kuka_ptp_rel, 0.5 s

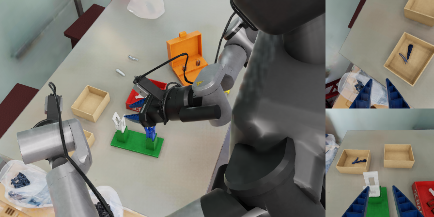R joints -33 -32 71 -125 25 91 -11, 375 -42 154, 83 7 -55, 7 -100 -2, 36. L joints -52 46 -44 -87 -128 -56 -73, 545 134 150, 52 -29 -80, -79 -51 -33, 20. Camera 85 414 937, 22 -53 -82, -92 -38 0

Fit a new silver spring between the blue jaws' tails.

R: PTP_REL {A1 6.76, A2 -7.64, A3 -6.51, A4 -7.26, A5 -5.60, A6 2.36, A7 2.32}
R: GRIP(28.2)
L: GRIP(21.4)
